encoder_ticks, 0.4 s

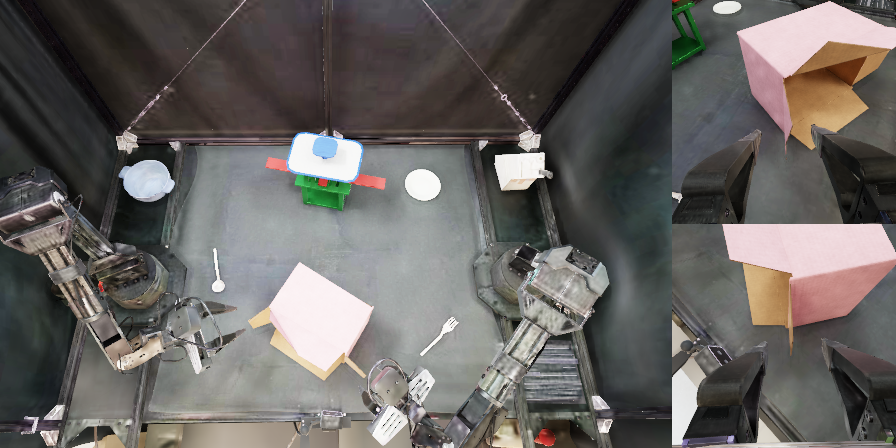R joints 53 23 -1 -50 83 109, -240 -79 137, 54 53 -65, 73 -69 4, 47. L joints -67 -8 55 -110 -73 44, -119 203 136, 37 -82 -43, -91 -42 2, 45. Camera -308 4 1033, 42 -2 -91, -2 -100 1
2650,2311,2035,1481,2989,3284,47,1290,1956,2679,795,1222,2554,45

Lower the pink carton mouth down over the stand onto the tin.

2626,2315,2061,1469,2950,3285,30,1349,1981,2702,863,1286,2536,30
